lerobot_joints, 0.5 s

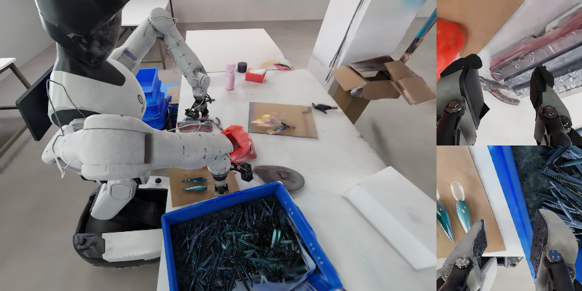R joints 49 -61 -65 -102 65 30 36, 423 -229 183, 9 2 -100, -1 -100 -2, 40. L joints -46 -44 68 -112 66 -44 -3, 337 288 142, -4 -5 -100, -80 59 0, 40. Camera 378 -634 885, 5 68 -73, 100 -7 0
{"right_j1.pos": 49.4, "right_j2.pos": -61.2, "right_j3.pos": -64.7, "right_j4.pos": -102.2, "right_j5.pos": 64.7, "right_j6.pos": 29.8, "right_j7.pos": 36.3, "right_grip.pos": 33, "left_j1.pos": -45.8, "left_j2.pos": -43.8, "left_j3.pos": 68.1, "left_j4.pos": -112.1, "left_j5.pos": 65.7, "left_j6.pos": -43.8, "left_j7.pos": -3.3, "left_grip.pos": 33}

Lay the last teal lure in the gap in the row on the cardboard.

{"right_j1.pos": 51.2, "right_j2.pos": -59.2, "right_j3.pos": -67.3, "right_j4.pos": -101.0, "right_j5.pos": 61.3, "right_j6.pos": 28.1, "right_j7.pos": 35.2, "right_grip.pos": 34, "left_j1.pos": -51.0, "left_j2.pos": -38.2, "left_j3.pos": 77.5, "left_j4.pos": -110.7, "left_j5.pos": 49.8, "left_j6.pos": -37.6, "left_j7.pos": -14.9, "left_grip.pos": 34}
